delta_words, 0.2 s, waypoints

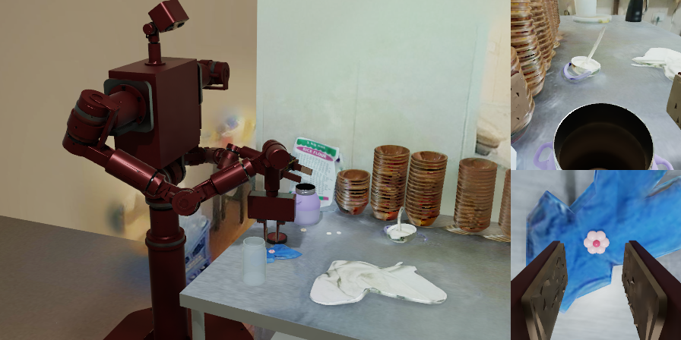R 50 820 1645, 0 100 0, 98 0 -19, 27. L 162 712 1899, 85 17 -50, -51 0 -86, 74. Camera 881, 0 34 94, 100 0 0

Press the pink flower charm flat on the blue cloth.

R up 13 tipaway 0 open 1 L left 5 up 11 away 4 tipaway 0
